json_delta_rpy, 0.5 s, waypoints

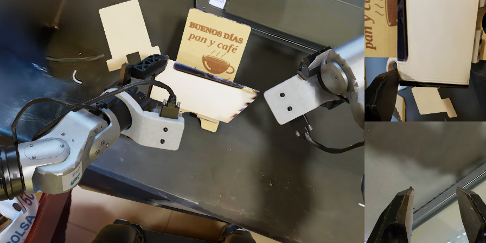R 359 -156 86, 10 6 -99, 78 62 11, 42. L 326 64 76, 62 -41 -67, -70 9 -71, 72. Camera 154 0 881, 15 3 -99, 17 -99 0

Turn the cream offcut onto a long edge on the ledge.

{"right": {"position": {"x": 0.0, "y": 0.2, "z": 0.0}, "rotation": {"roll": 0.1, "pitch": 0.0, "yaw": 0.1}, "grip": 0.54}, "left": {"position": {"x": 7.0, "y": 6.8, "z": 4.6}, "rotation": {"roll": 0.5, "pitch": -1.2, "yaw": 0.8}, "grip": 0.39}}
